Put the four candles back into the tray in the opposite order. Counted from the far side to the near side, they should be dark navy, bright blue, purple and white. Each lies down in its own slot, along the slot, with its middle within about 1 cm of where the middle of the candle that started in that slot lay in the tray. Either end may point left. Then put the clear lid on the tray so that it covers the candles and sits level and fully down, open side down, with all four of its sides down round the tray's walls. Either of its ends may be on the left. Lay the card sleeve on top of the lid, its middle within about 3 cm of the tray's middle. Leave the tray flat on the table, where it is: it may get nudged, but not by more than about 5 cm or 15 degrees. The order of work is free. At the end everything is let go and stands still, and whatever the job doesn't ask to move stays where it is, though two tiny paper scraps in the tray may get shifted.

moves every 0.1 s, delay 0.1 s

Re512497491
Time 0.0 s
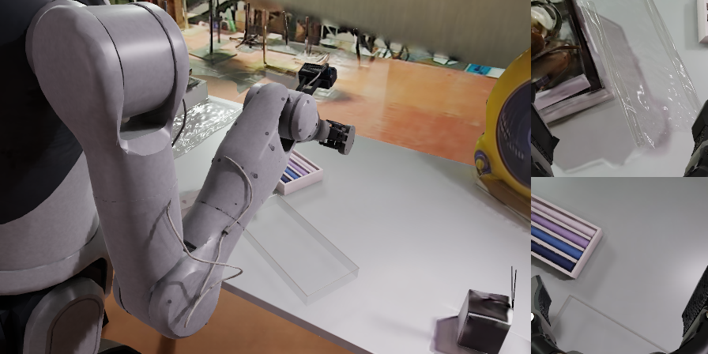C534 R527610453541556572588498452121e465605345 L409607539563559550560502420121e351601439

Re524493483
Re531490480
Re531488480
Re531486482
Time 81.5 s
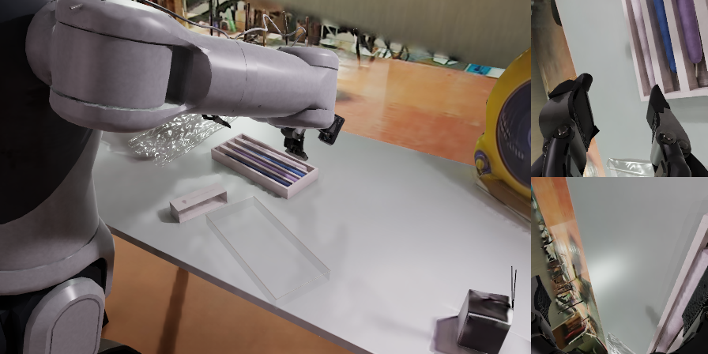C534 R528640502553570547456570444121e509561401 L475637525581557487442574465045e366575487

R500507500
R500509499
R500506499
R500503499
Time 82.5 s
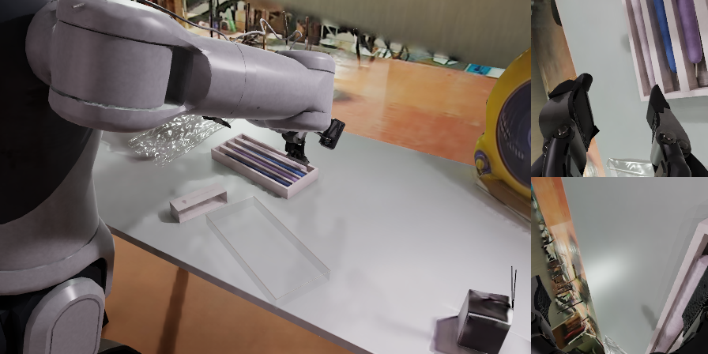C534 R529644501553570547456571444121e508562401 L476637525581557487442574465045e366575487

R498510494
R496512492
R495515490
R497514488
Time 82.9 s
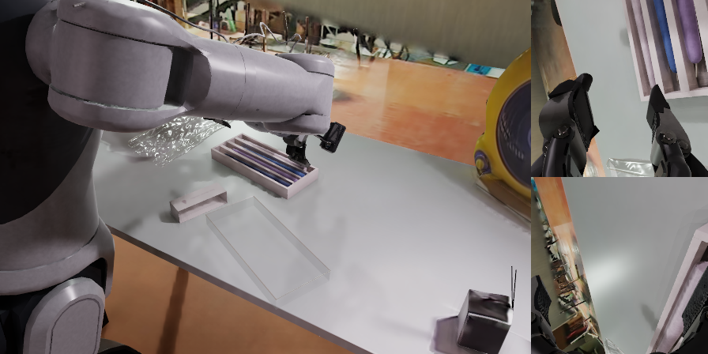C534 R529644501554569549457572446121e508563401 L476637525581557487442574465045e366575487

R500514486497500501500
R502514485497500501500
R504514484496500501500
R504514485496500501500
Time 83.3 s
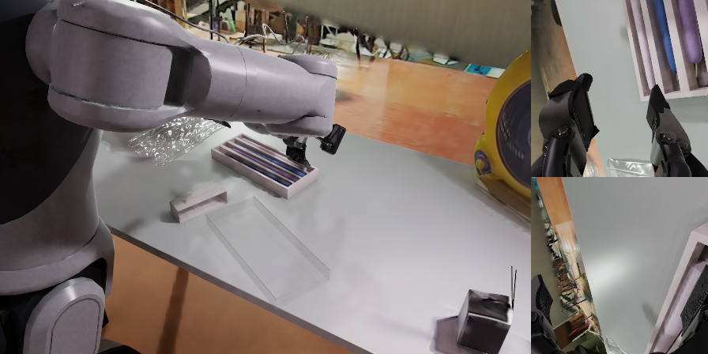C534 R529645500553568550457573446119e509563400 L476637525581557487442574465045e366575487

R505514484496501500500
R507514482496501500500
R506514483496501500500
R504514485496501500500
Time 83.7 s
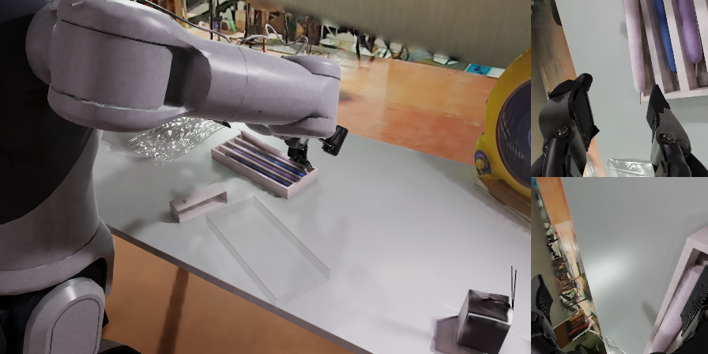C534 R531645499553569550457572446119e510563398 L476637525581557487442574465045e366575487

R501514488496500500500
R500513489497500501500
R499513489497500501500
R499513490497500501500
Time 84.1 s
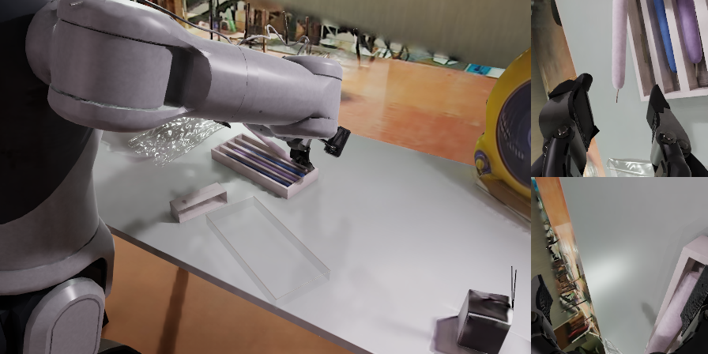C534 R532645498554569549457572446119e510563398 L476637525581557487442574465045e366575487

R498513490497500501500
R498512490497500501500
R498512490497500501500
R499513490497500501500 L505503501
R499513491496500501500 L511507502
R498512491496500501500 L517514500
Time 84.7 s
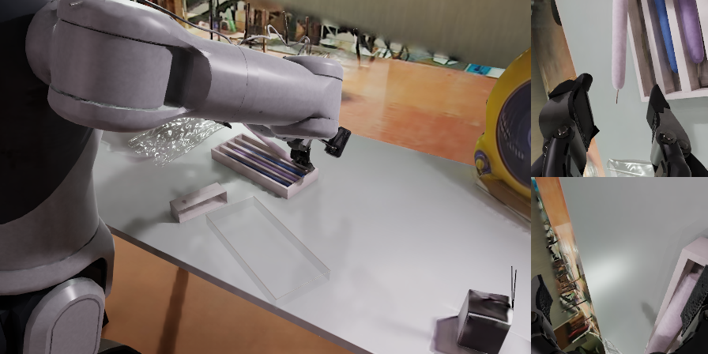C534 R532645498554569549457572446119e510563398 L477638525581557487442574465045e368575487

R498512490497500501500 L520518498
R498512490 L514515497500500500465
R499512490497500500500 L509509498500500500465
R498512490497500500500 L503504501500499501476
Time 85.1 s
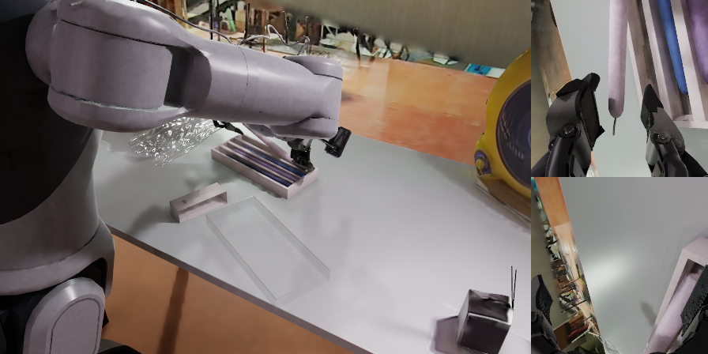C534 R532645498553569549457572446119e510563398 L483644525581557487443574465015e378575485

R498512491497500501500 L501501500500499501495
R496507497497500501500
R494501503497500501500
R492494505497500501460
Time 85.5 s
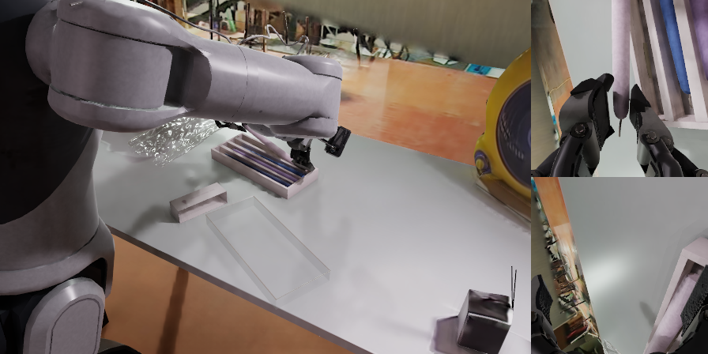C534 R532645498554570547457571445119e510563398 L484644525581558488442574465013e379575485

R490488508499500501460
R479492507500500507460
R469499503499500514460
R464503500498500516463
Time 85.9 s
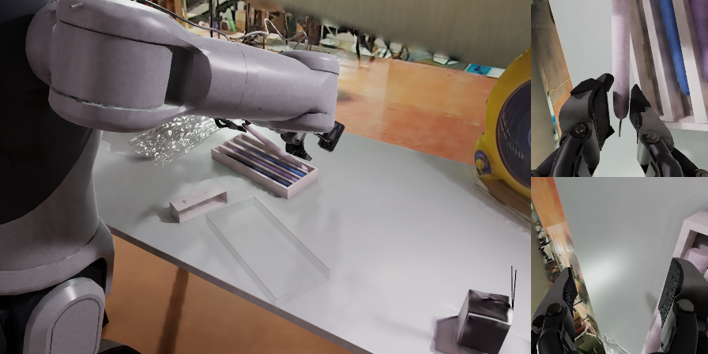C534 R523644500546576546450565443064e509562400 L484644525581557488442574465013e379575485

R465504499499500516477
R467507507499499515492
R469510515498499514500
R477507516499500510500
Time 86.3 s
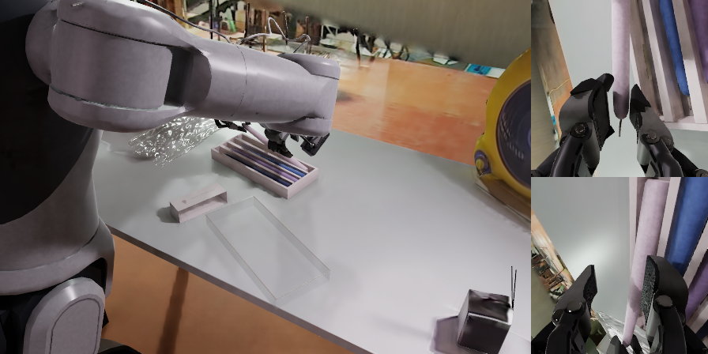C534 R512646501531584545439553442041e508563401 L484644525581558488442574465013e379575485

R475507517499499510500
R472510518498498512500
R476508516499499510500
R485507511500500505460
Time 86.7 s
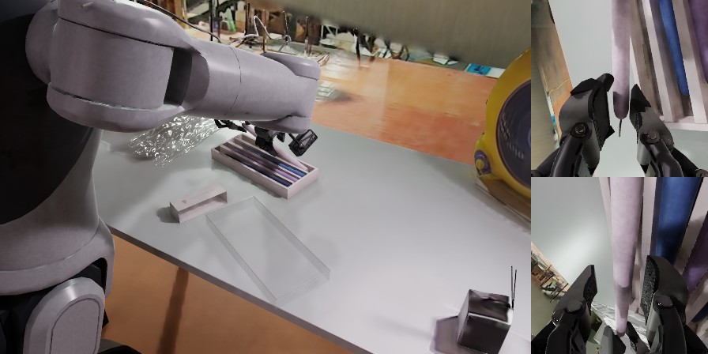C534 R501650509515589544432542440041e501565407 L484644525581558488442574465013e379575485

R491508507500500501460
R494505503499500500472
R495503501499500500484
R496502499500500501484 L502498499500501499532
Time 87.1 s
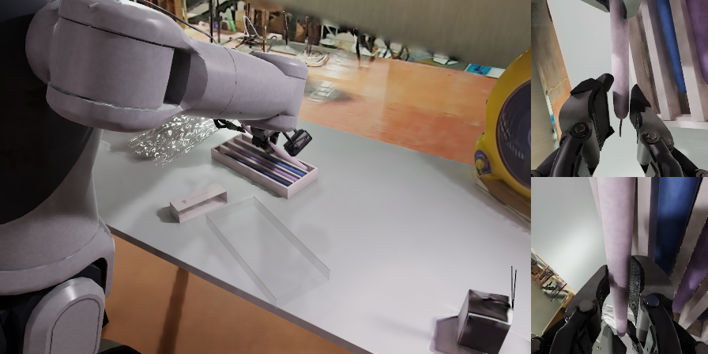C534 R499652511516589544431541440017e497566409 L483645525580558488442573464013e379575485

R496502499500499501484e499505498 L501498499500501499532
R500498497495499496490 L495495502500500500522
R504493494491500491490 L490491504501500500505
R502490498493500492490 L485488505
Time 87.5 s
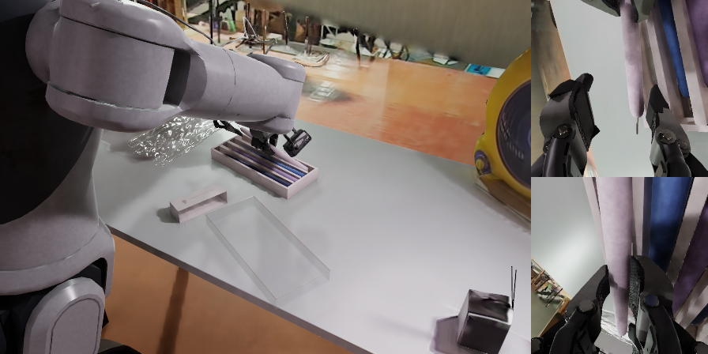C534 R500652509519590539433541438017e496566410 L483642524581557487442574465044e377575485

R500492501496500495490 L484488504
R502496499497500497490 L486490504
R501496499498500497490 L488492503
R501497500498500498490 L490494503
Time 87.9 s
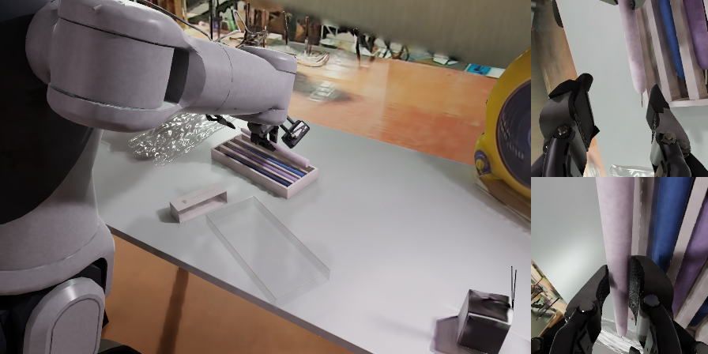C534 R500650509525591533436542435017e494564413 L478637525581557487443574466044e369575487

R501497500498500498490 L492495503
R501497500 L493496503
R501497500499500499490 L493496503
R501498499499500498490 L493497503
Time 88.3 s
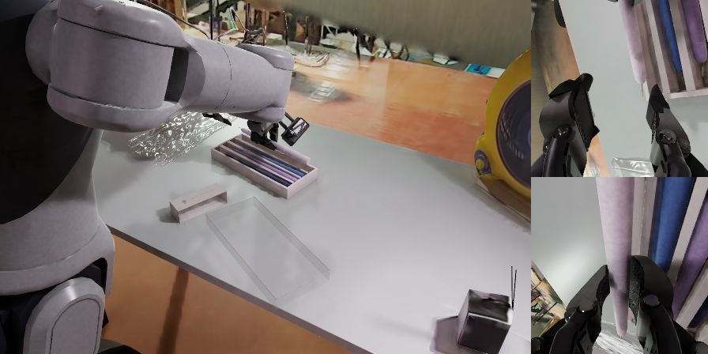C534 R501649509527591532437542435017e493564414 L476635525581557487443574466044e365575488

R501498499498500498490 L493497503
L495498502
R500498501 L497500502
L498501502
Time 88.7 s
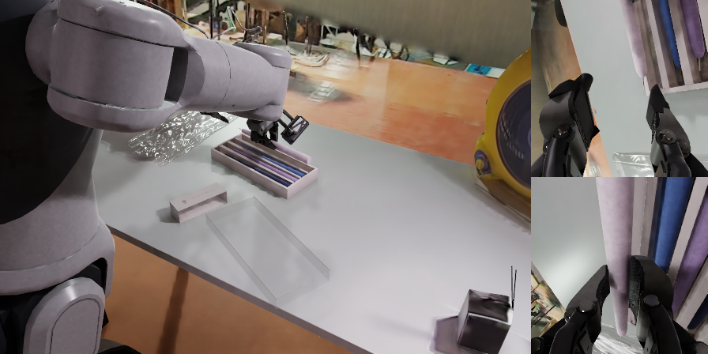C534 R501649508529591530438542434017e492563415 L474633526581557487443574466044e363575488

L498502502
L498502502
L498502502
L498502502
L498501502
L499501502
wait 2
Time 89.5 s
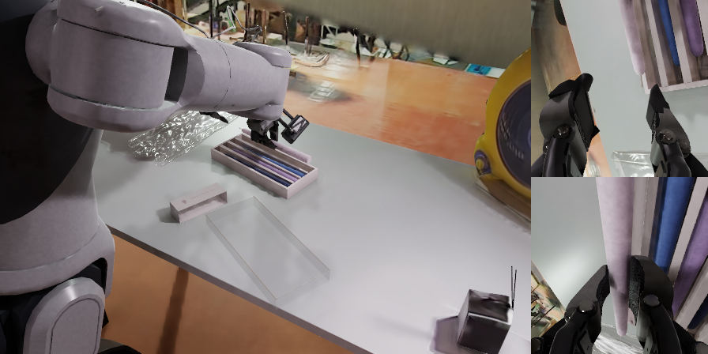C534 R501648508529591530438542434017e492563415 L473634526581557487442574465044e363575488

hold
hold
R486500494499495501490
R472500488498491501490
R473501488498491501490
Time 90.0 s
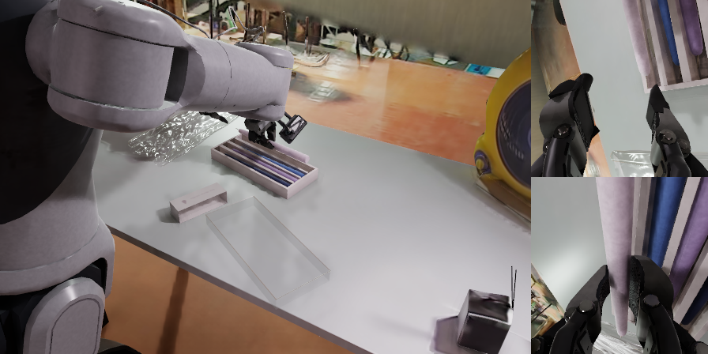C534 R497648507527591530440541431017e493563414 L473634526581557487442574465044e363575488

R473501487497492501490
R470501485497491501490
R472501488498491501490
R473502486497491501490
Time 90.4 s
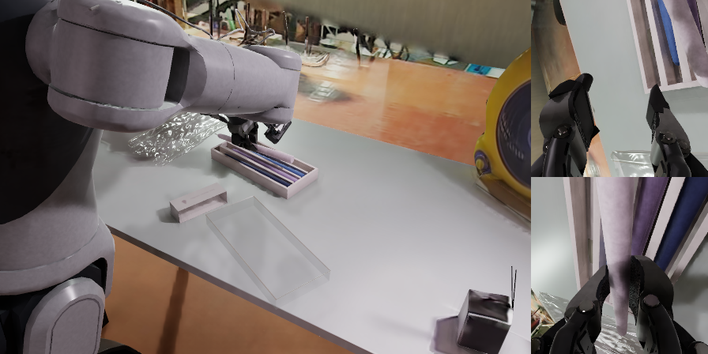C534 R485648503522593530449538423017e496564412 L473634526581557487442574465044e363575488

R471502484497491501490
R472502487497492502490
R472502487497492502490
R470501486497490501490
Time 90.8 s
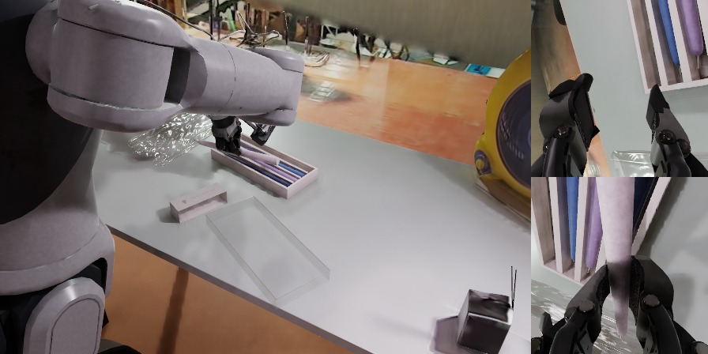C534 R473648497517594528459533415017e497564411 L473634526581557487442574465044e363575488

R471501487498491501490
R471501487497492501490e497508498
R468501485497490502490e495508499
R469501488498491502490
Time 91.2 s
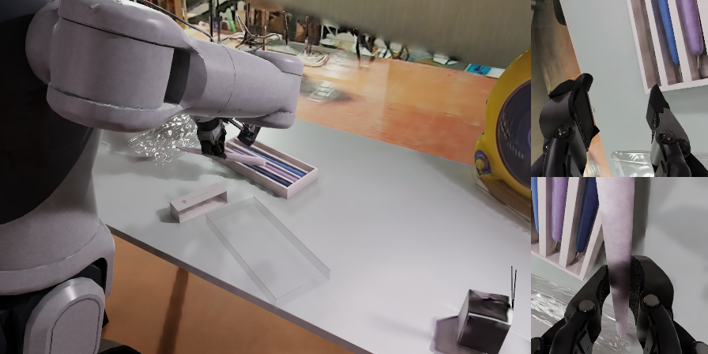C534 R463648493513596527468529410017e496565411 L473634526581557487442574465044e363575488

R470501488498492501490
R468501485497491501490
R470501487497491502490
R470501487497491502490
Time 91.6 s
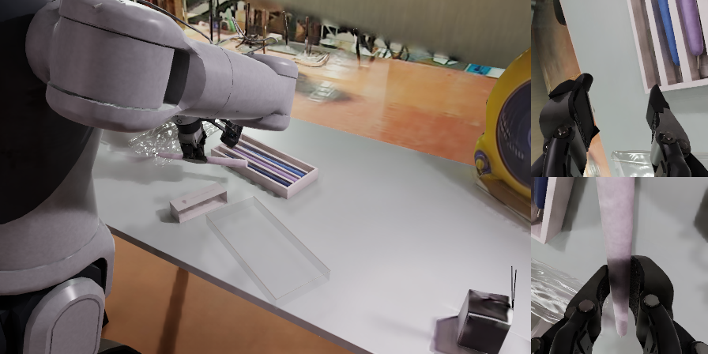C534 R450648487507597524481525405017e494567412 L473634526581557487442574465044e363575488

R468501486497490501490
R470501487498491501490
R474507489498493501490
R477513489498493501490
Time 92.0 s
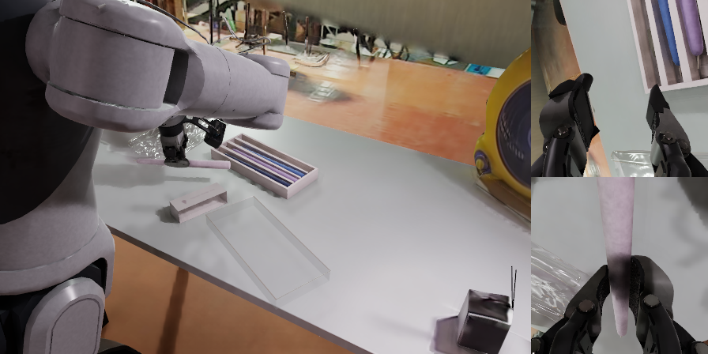C534 R439649483503598522491522403017e491567413 L473634526581557487442574465044e363575488

R484510492498495501490
R494513496
R499516500
R499518498
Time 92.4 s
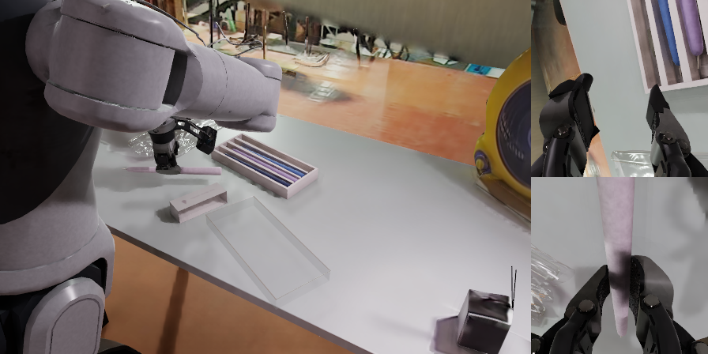C534 R435653482502598520495521402017e488569414 L473634526581557487442574465044e363575488

R499514499
R499511499
R499508499
R499507499
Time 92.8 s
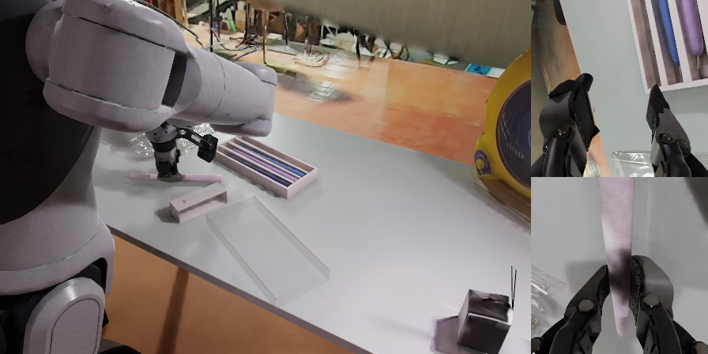C534 R436658481502598520495520402017e487571413 L473634526581557487442574465044e363575488

R499504499500500500514
R499502499500501500512
R499501500501500501510
hold
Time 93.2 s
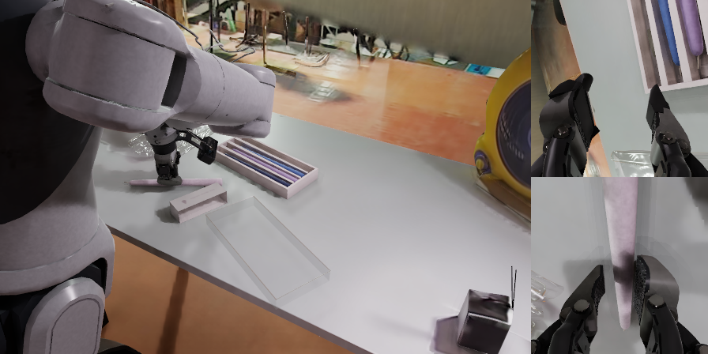C534 R435660481502598521495521402027e486571413 L473634526581557487442574465044e363575488

hold
hold
hold
R500495499500501500506
R500490499499501500506
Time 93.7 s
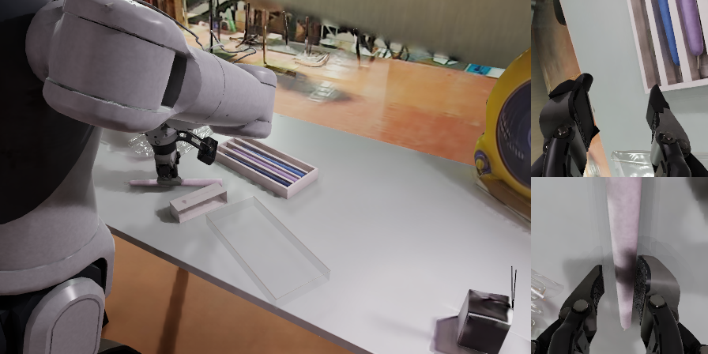C534 R435659481501598521495521402030e487571413 L473634526581557487442574465044e363575488

R499492501
R500496502
hold
hold
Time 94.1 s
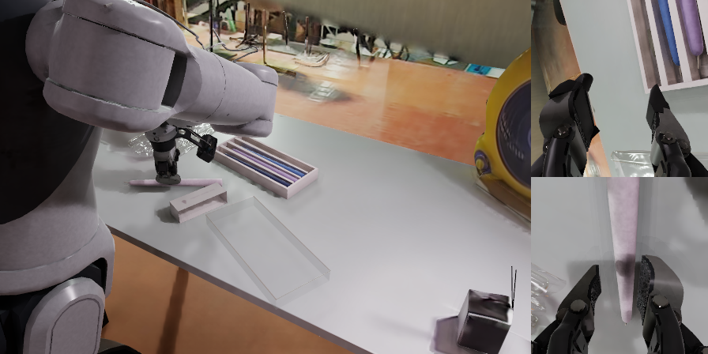C534 R435658481501598520494520402033e487571413 L473634526581557487442574465044e363575488

R503485501 L498501495503506501517
R505470502 L497501491506512503517
R506470504 L497501493505510503511
R518483506504507501500 L497501494506511502500
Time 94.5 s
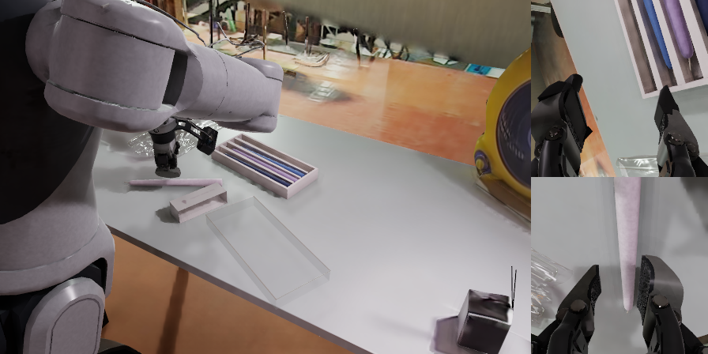C534 R436649481501598520494520402033e490568413 L473634523578560481437574476060e364573490

R531493507506513502500 L495503491508515503500
R526498504504510501500 L497502495506510502500
R526499504504510501500 L499500494505510502500
R530499506505512502500 L497502491507513503500
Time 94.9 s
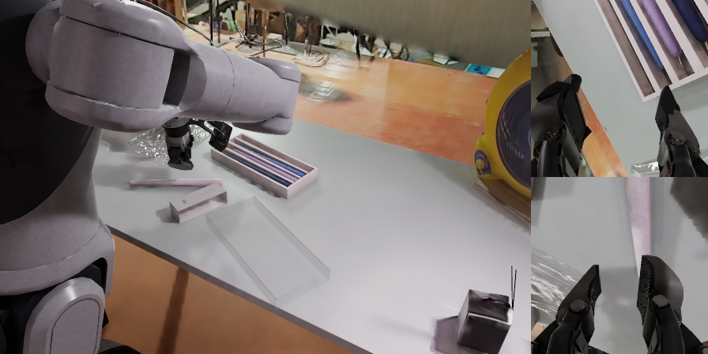C534 R445647483503597526481526405033e496568409 L472635521573563475433574492061e366570491

R529500505504510501500 L498501493506511502500
R529500505504511501500 L497501493506511502500
R531500506505513503500 L496502491507514503500
R528501504504510502500 L498501493505511502500
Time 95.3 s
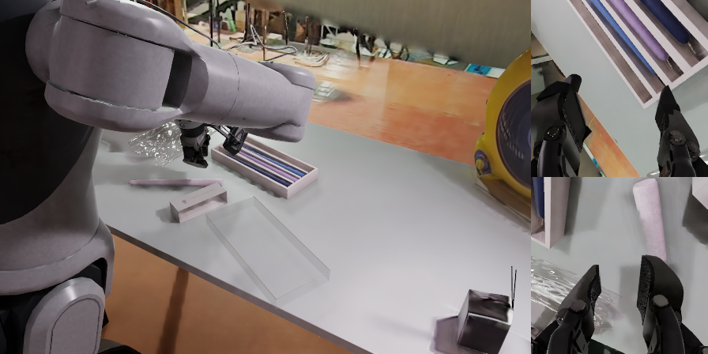C534 R458647486505594532464532413033e501568404 L470635517565569468431571513061e369567493

R529501504504510501500 L499501493505511502500
R531500506505513502500 L496503491507513503500
R528500505504511502500 L498501492506511502500
R529500505504510502500 L498501492506511502500
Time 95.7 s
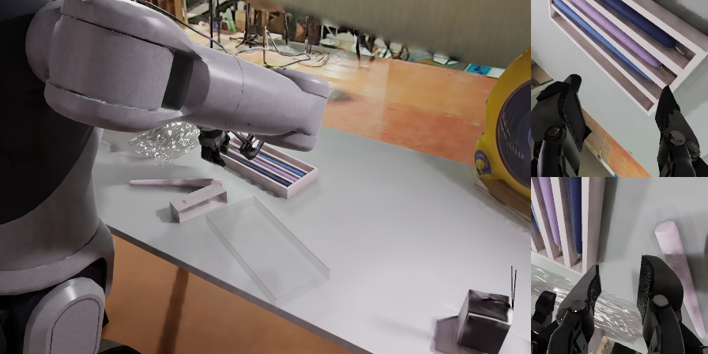C534 R468647488508593537452536420033e505569400 L469636515558573464432568528061e372565494

R533500506505513502500 L497501490507514502500
R530501504504511501500 L498501492505511502500
R526501503504509501500 L499501493505510502500
R524500505504509502500 L498501493505510502500
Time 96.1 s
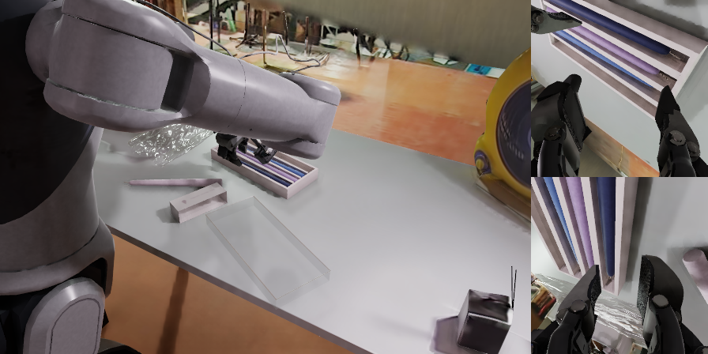C534 R480647490512590541439540431033e508569395 L468637511549578461437562546061e375562494

R524500504503509501500 L498501493505509502500
R520500503502508501500 L498501495504508501500
R510503501501504501500 L501504495502505500500e506492502
R504504500 L503507496e507494501
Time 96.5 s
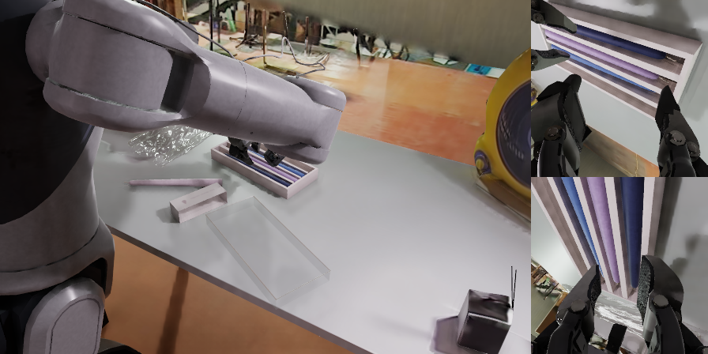C534 R487647491515589543432541439033e509570393 L468637509545580461441560555061e377561495

R501504500 L502509497
R501502500 L501506497
L502505497
L502506497
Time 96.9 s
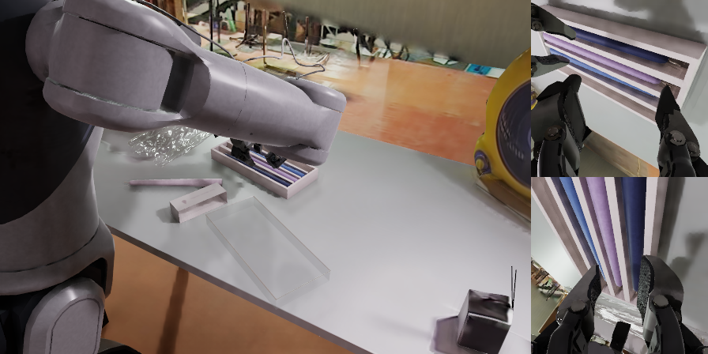C534 R488647491515589543432541439033e509570393 L469639509544581461441559556061e379560494

L502507496
L502508496
L501507497
L500504498
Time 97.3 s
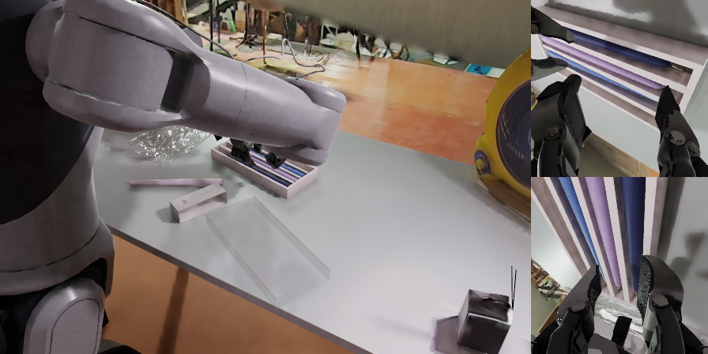C534 R488648491515589543432541439033e509570393 L470641508544581461441559556061e380561494

L499502499
L499502499
L499502499
L499502499
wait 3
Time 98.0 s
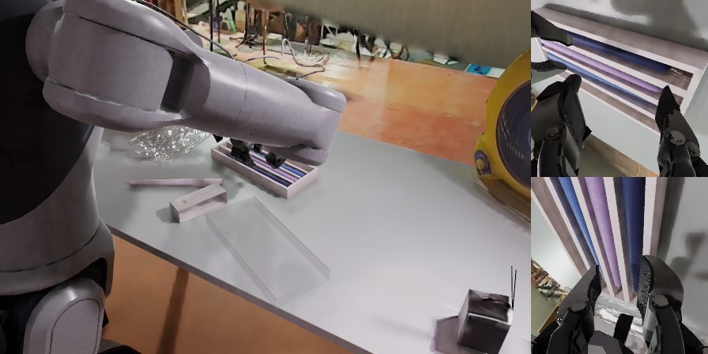C534 R488648491515589543432541439033e509570393 L470642507544581461441559556061e380561493

hold
R500502500 L499504500
R500504501 L499508500
R500506501 L498510499
R500506500 L499510499
R500505500 L499510499
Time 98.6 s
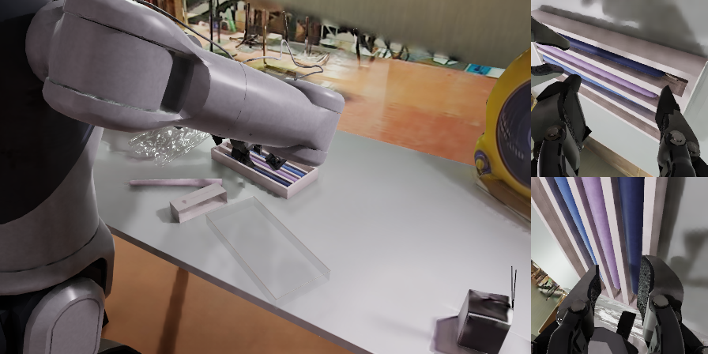C534 R488649491515589543432541439033e509571393 L469645507544581461441559556061e381563492

R501504500 L500510498
R501503500 L501510498
R500503500 L502509498
R500503500 L502509498
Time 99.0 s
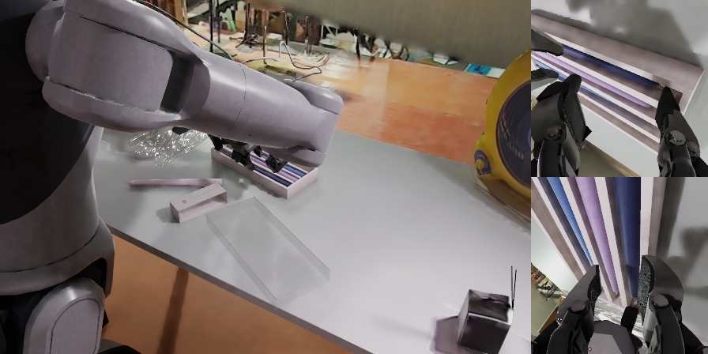C534 R488651491515589543432541439033e508571393 L470649507544581461441559556061e383564491

L501506499
R500501500 L502506498
R500501500 L503507498
R500502499 L503507498
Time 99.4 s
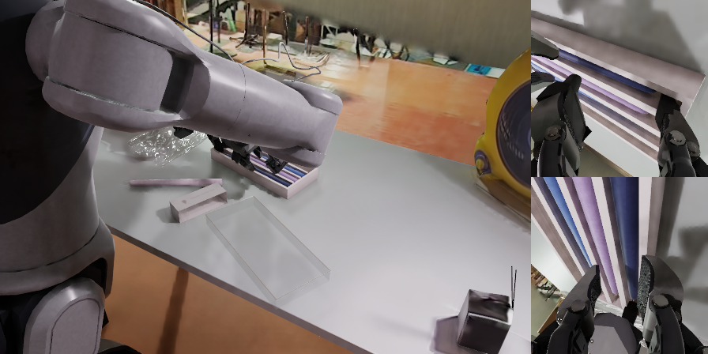C534 R488651491515589543432541439033e508571394 L471652506544581461442559556061e386565489

L503505498
R500502499 L504504497
R499502499 L505502496
R499502499 L504501496
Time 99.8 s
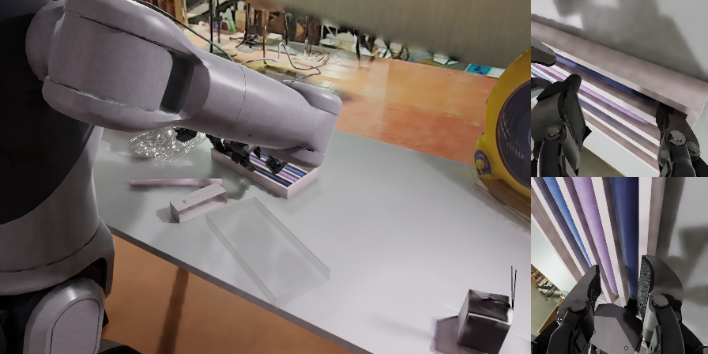C534 R488651492515589543432541440033e508571394 L472653505544581461441559556061e388566488

R499502499 L502500498
R500502498 L502500498
R500502498 L501499498
R500502498 L501499499
